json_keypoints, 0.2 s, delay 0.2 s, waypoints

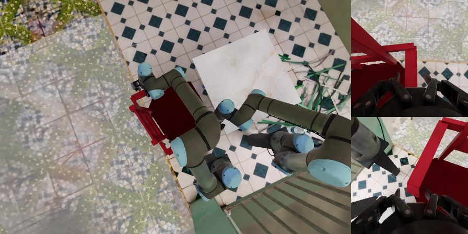R 305 181 48, -21 20 -96, 83 56 -7, 76. L 721 489 33, -1 20 -98, 100 5 0, 77. Camera 349 422 1197, 9 -4 -99, -41 -91 0
{"right": {"points": [330.8, 157.1, 162.8, 265.2, 154.2, 51.3, 344.9, 208.2, 44.8]}, "left": {"points": [722.9, 465.1, 150.7, 769.7, 491.7, 33.1, 673.1, 486.9, 33.3]}}

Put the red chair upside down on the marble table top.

{"right": {"points": [328.2, 160.1, 143.8, 263.8, 155.7, 31.8, 343.3, 209.6, 25.4]}, "left": {"points": [722.0, 469.1, 131.7, 768.5, 494.6, 13.8, 672.0, 489.4, 14.2]}}
